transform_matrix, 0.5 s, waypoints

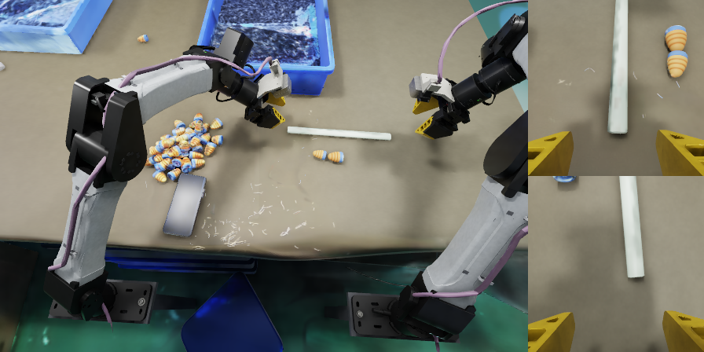R 419 -382 111, 4 46 -89, 99 -11 -1, 58. L 460 -51 82, 1 -79 -61, -100 0 -2, 53. Camera 3 -40 617, 45 4 -89, 5 -100 -2
right matrix: 0.102 0.994 0.042 0.419 0.882 -0.110 0.458 -0.382 0.460 -0.009 -0.888 0.111; gripper: 0.058
left matrix: -0.010 -1.000 0.013 0.460 -0.612 -0.004 -0.790 -0.051 0.790 -0.015 -0.612 0.082; gripper: 0.053

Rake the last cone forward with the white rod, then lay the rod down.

right matrix: 0.097 0.994 0.045 0.417 0.886 -0.107 0.450 -0.384 0.453 -0.004 -0.892 0.118
left matrix: -0.013 -1.000 -0.028 0.452 -0.594 0.030 -0.804 -0.055 0.804 0.006 -0.595 0.081; gripper: 0.052
